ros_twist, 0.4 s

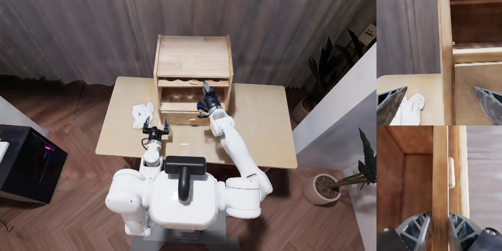R 578 -74 327, 93 36 -1, 1 0 100, 18. L 480 188 121, 100 1 -5, 0 -100 -4, 86. Camera -141 -21 1224, 47 2 -88, 5 -100 0

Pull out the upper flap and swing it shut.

right_twist: {linear: {x: -0.145, y: -0.004, z: 0.007}, angular: {x: 0.00, y: 0.00, z: 0.00}}
right_gripper: {position: 0.001}
left_twist: {linear: {x: 0.000, y: 0.000, z: 0.000}, angular: {x: 0.00, y: 0.00, z: 0.00}}
left_gripper: {position: 0.086}
